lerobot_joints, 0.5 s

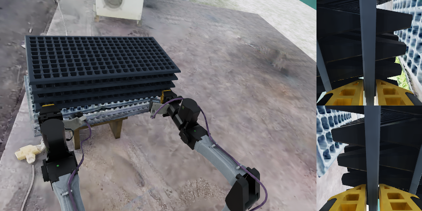R joints 23 98 89 7 9 -88, 512 -62 399, 97 24 -2, 3 -2 100, 9. L joints 17 71 67 4 3 91, 406 372 409, 97 26 -1, -2 2 -100, 9. Camera -130 225 978, 67 -29 -68, -19 -96 22
{"right_j1.pos": 23.0, "right_j2.pos": 98.1, "right_j3.pos": 89.3, "right_j4.pos": 7.3, "right_j5.pos": 9.1, "right_j6.pos": -88.2, "right_grip.pos": 10, "left_j1.pos": 17.4, "left_j2.pos": 71.2, "left_j3.pos": 66.9, "left_j4.pos": 3.8, "left_j5.pos": 2.6, "left_j6.pos": 91.4, "left_grip.pos": 10}

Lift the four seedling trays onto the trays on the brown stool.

{"right_j1.pos": 25.0, "right_j2.pos": 102.6, "right_j3.pos": 95.2, "right_j4.pos": 8.2, "right_j5.pos": 10.6, "right_j6.pos": -90.7, "right_grip.pos": 0, "left_j1.pos": 21.1, "left_j2.pos": 73.8, "left_j3.pos": 68.1, "left_j4.pos": 6.6, "left_j5.pos": 6.8, "left_j6.pos": 89.8, "left_grip.pos": 0}
